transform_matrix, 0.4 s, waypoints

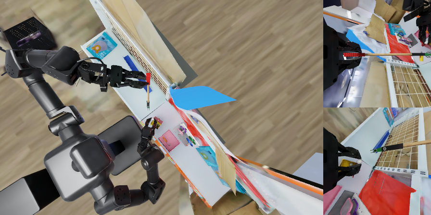R 379 9 168, 58 49 -65, 64 -77 -1, 21. L 470 152 563, 76 -54 -37, 49 84 -22, 16. Camera 418 -52 1194, 6 10 -99, 84 -55 0
right matrix: 0.503 0.643 0.577 0.379 0.416 -0.766 0.490 0.009 0.757 -0.007 -0.653 0.168; gripper: 0.021
left matrix: -0.428 0.492 0.758 0.470 0.018 0.843 -0.537 0.152 -0.904 -0.216 -0.370 0.563; gripper: 0.016

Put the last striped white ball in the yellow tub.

right matrix: 0.592 0.615 0.521 0.347 0.461 -0.789 0.407 -0.020 0.662 -0.001 -0.750 0.106; gripper: 0.000
left matrix: -0.556 0.312 0.771 0.483 -0.126 0.884 -0.449 0.190 -0.822 -0.347 -0.452 0.516; gripper: 0.000
